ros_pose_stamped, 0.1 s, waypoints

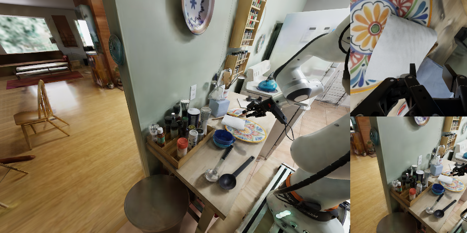R 374 -300 126, 64 26 -72, 48 60 64, 43. Camera 107 482 568, 67 -48 -57, -59 -81 0
pose: {position: {x: 0.3735, y: -0.3002, z: 0.1258}, orientation: {x: 0.360, y: 0.855, z: 0.262, w: 0.264}}
gripper: {position: 0.0425}

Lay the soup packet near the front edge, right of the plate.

pose: {position: {x: 0.3743, y: -0.3502, z: 0.1358}, orientation: {x: 0.479, y: 0.758, z: 0.308, w: 0.317}}
gripper: {position: 0.0445}
